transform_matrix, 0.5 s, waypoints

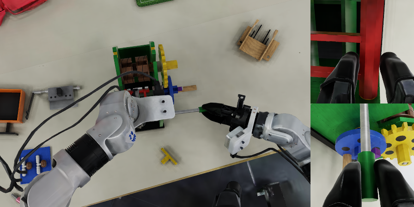R 283 -129 112, 56 79 -26, 50 -7 86, 13. L 307 23 116, 7 -21 -98, -99 14 -10, 15. Camera 149 32 835, 24 -7 -97, -27 -96 0
right matrix: -0.663 0.501 0.556 0.283 0.609 -0.070 0.790 -0.129 0.435 0.863 -0.259 0.112; gripper: 0.013
left matrix: -0.155 -0.985 0.073 0.307 -0.968 0.137 -0.210 0.023 0.196 -0.103 -0.975 0.116; gripper: 0.015

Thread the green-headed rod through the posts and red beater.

right matrix: -0.668 0.493 0.558 0.286 0.609 -0.069 0.790 -0.120 0.428 0.867 -0.254 0.112; gripper: 0.000
left matrix: -0.154 -0.985 0.075 0.307 -0.968 0.136 -0.210 0.023 0.197 -0.105 -0.975 0.117; gripper: 0.000
